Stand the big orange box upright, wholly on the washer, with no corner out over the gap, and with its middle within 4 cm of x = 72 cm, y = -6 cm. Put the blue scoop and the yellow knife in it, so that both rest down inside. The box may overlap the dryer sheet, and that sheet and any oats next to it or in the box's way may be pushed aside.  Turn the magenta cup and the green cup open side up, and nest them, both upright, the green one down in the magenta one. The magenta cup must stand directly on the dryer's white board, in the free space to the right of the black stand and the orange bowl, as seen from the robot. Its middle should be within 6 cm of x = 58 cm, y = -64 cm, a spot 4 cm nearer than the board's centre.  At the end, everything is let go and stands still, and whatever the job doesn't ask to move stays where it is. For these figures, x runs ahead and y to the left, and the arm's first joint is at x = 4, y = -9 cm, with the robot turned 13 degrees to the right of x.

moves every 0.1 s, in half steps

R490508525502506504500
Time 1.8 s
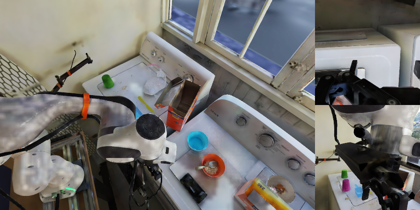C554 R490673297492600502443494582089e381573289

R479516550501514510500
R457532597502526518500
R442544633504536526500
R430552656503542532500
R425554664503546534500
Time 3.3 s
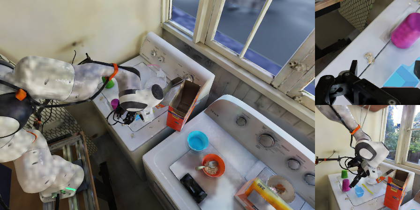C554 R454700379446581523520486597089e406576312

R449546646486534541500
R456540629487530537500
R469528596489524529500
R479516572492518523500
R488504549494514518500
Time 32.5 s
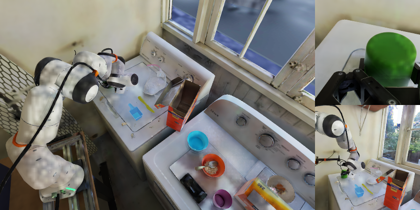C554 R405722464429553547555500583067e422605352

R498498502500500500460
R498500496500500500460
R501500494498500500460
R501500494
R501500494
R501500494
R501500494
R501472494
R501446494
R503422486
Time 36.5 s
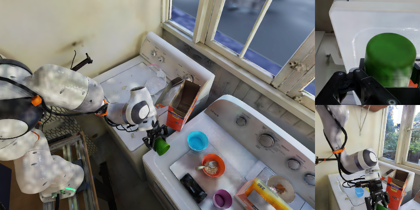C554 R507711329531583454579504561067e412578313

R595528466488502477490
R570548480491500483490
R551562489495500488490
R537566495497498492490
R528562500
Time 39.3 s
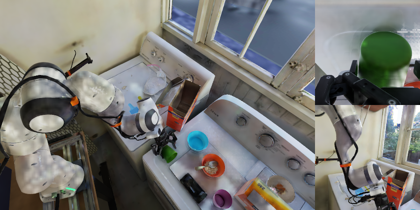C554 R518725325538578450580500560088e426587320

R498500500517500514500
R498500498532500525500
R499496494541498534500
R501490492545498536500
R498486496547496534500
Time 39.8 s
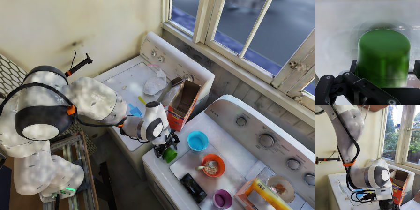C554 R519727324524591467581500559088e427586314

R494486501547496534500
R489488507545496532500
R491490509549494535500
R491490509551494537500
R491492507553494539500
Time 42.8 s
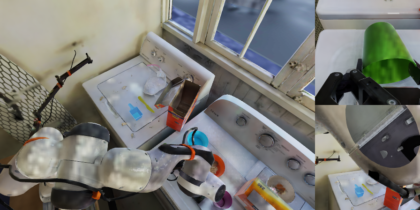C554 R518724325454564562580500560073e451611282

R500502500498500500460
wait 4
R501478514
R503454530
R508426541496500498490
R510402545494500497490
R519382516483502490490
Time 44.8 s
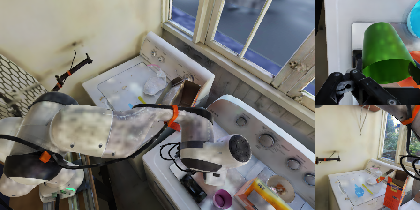C554 R545686300491599514579499561073e435590293

R584488389445502461490
R584496393445502461490
R586504395445502461490
R587514401447502461490
R591522406449502461490
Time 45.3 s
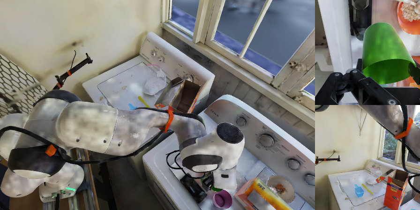C554 R563685280515597479580500560073e436591296

R582526419455500466490
R572524430460500470490
R553516448472500477490
R542508462478500482490
R532500475485498487490
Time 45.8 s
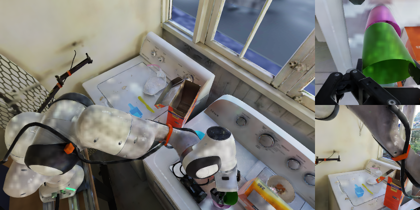C554 R573690269529587460580500560073e441595298

R526494480487498491490
R519494488491498493490
R515494491495500493490
R512494495496500496490
R510496495
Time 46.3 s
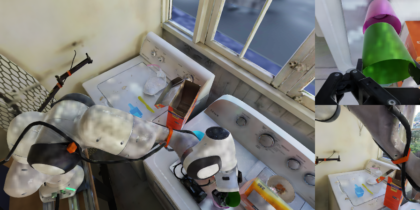C554 R575689268531585458580500560073e442596298

R510496495
R509496495
R509498495
R506498497
hold
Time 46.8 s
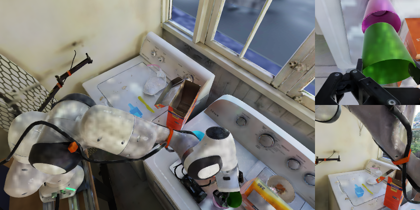C554 R576689267532584457580500560073e443597299

hold
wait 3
R497516506
R495534510
R495550510
R493562505
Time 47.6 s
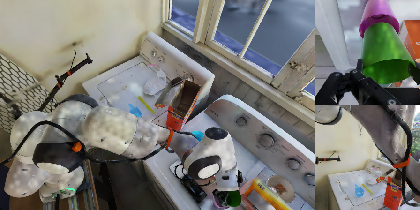C554 R577693268533584457580500560073e444598299

R492564503
R492564499
R492554499
R490548501
R490534501
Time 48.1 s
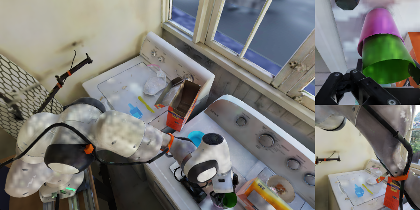C554 R577704268533584457580500560073e448602300

R490524501
R490512501
R490504501
R490502501
R490500501
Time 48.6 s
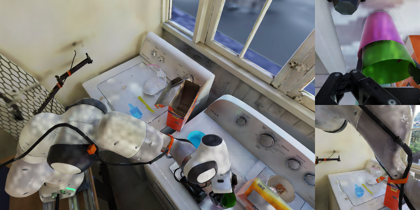C554 R577706268533584457580500560073e448604300

R490500501500500500515
R490500501500500500515
R490500501500500500515
R492498501500500500510
R494494501
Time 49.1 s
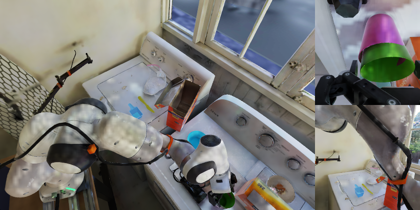C554 R576707268533584456580500560088e448603300

R496494502
R496494500
hold
hold
hold
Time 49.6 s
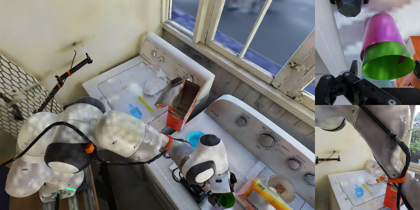C554 R575706268533584457580500560088e447602300

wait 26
R495478512
R486454523
R475422536
R458396544
R435402554501496508500
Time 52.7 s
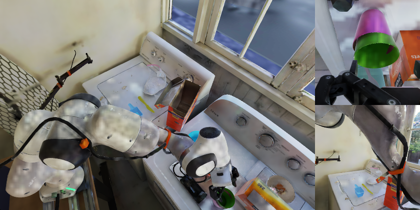C554 R576696273535583457579498561088e444599302

R416418561503492514500
R386458582506476525460
R366488603509464533460
R346510623511454539460
R336516632512450543460
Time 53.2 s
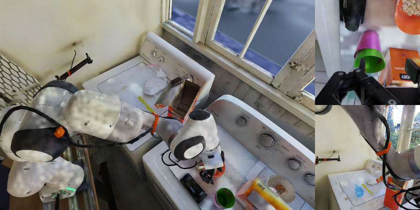C554 R562690290532588464567506574062e433588304

R331514636512446543468
R329510635512444541477
R331508634513442537487
R332508630513440535500
R332508628515440533500
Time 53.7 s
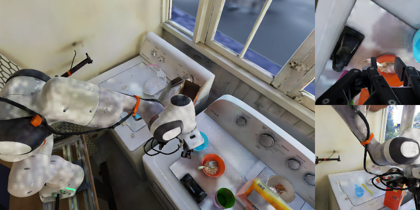C554 R538695317521596480536511593034e420581305

R334506626515440531500
R336506626517438530500
R338506626518438528500
R340506624520438524500
R344504625520438522500
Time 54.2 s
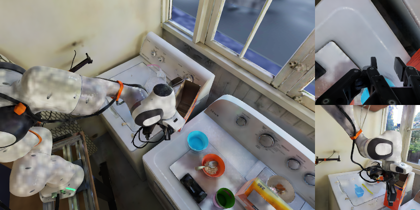C554 R513698343509600497498503600034e409577307

R346504623522438520500
R349504621525438516500
R351504619525438514500
R355504616525440512500
R377502599523446508500
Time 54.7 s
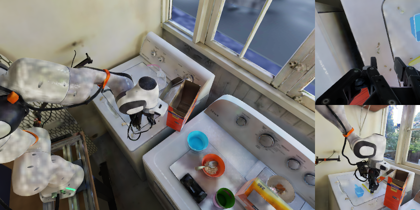C554 R488701368497599513463487592034e402575309

R394500583522454506500
R423498557516466503500
R444496539514474501500
R459494527510482501500
R468492519510486499500
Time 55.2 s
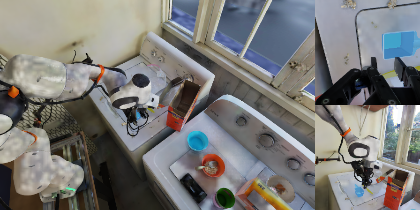C554 R477702379490598519447479582034e400574310

R475492512508490499500
R479492506506494499500
R484492503504496498500
R486490503504496498500
R486490503504496498500
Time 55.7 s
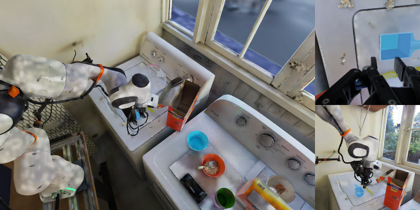C554 R476702380490598519446478581034e400574311

R486490503504496498500
R488492501
R490494497
R496496496
hold
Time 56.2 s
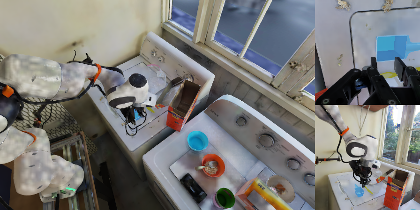C554 R474701380490597521444477580034e397574310

hold
hold
hold
hold
hold
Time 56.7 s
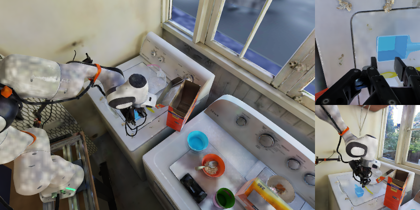C554 R474701380490597521444477580034e397574310

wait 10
R502500504
R502498504
hold
hold
hold
hold
hold
R498520504
R495540508
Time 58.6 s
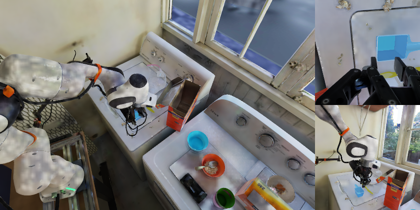C554 R474702380490597521444477580034e399574310

R493562511
R491578513
R489584513
R487584513
R487570511
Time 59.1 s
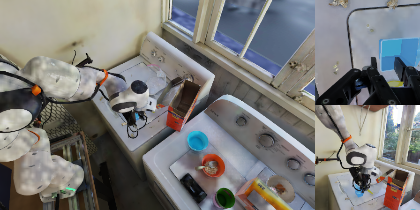C554 R473715383490597521445477580034e407577315

R489558509
R490540505
R492524503
R494512501
R496504500
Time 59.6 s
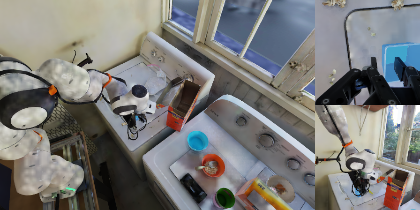C554 R472722384490597521445477580034e412579318

R496500500502498498466
R496500500502498498466
R494500499502498498468
R494500497500498498478
R494500497500500498488
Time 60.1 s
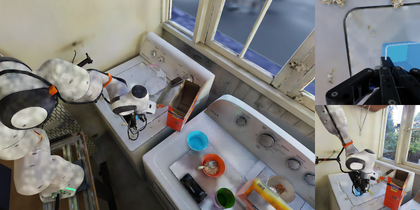C554 R473722385490597522445476580003e412579318

R494500497
R494500495
R495500493
R495500493
R495500493
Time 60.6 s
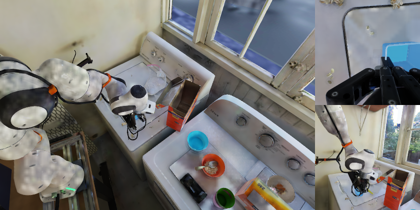C554 R472722385491597522445477580002e411579318

R497500494
R499500494
R500472496
R500444496
R506404501500494500498
